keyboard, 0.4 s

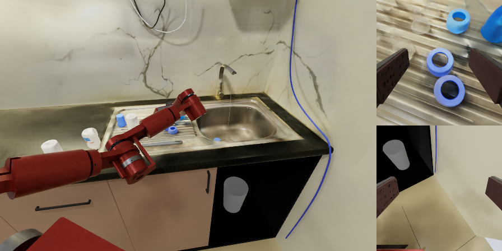R 475 642 141, 31 67 67, 92 -2 -40, 94. L -105 467 741, -32 72 62, 88 0 47, 65. Base. Head 23 34. Camera 529, -1 56 83, 100 1 0

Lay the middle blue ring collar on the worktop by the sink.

L> a1 f8 w4
